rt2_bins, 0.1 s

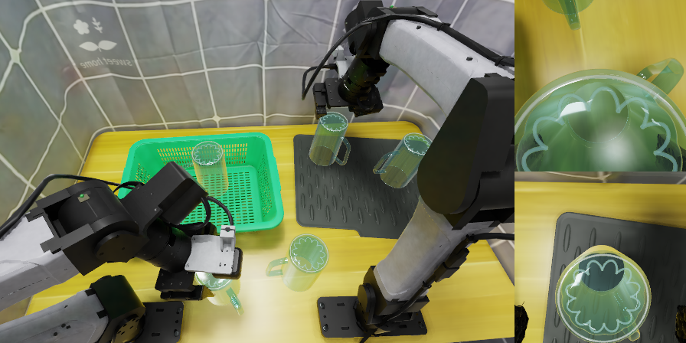R 404 -208 172, 33 2 -94, 5 -100 0, 93. L 65 70 108, -6 -45 -89, -99 12 1, 71. Camera -67 3 592, 59 -3 -81, -3 -100 2

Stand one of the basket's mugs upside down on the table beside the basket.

0 128 128 128 128 128 128 0 128 128 128 128 128 128 78
